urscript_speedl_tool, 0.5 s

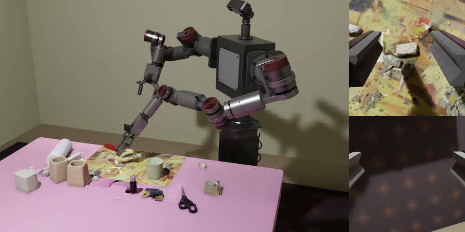R -168 725 2285, -28 95 -11, -86 -20 47, 82. L -257 803 1728, -60 79 -9, -15 0 99, 49. Camera 869, 0 34 94, 100 0 0

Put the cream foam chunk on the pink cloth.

speedl(in_tool([0.000, 0.000, 0.000, 0.00, 0.00, 0.00]), a=5) # right
rq_move(2) # right
speedl(in_tool([-0.021, -0.002, 0.050, 0.03, 0.00, -0.02]), a=5) # left
rq_move(107) # left
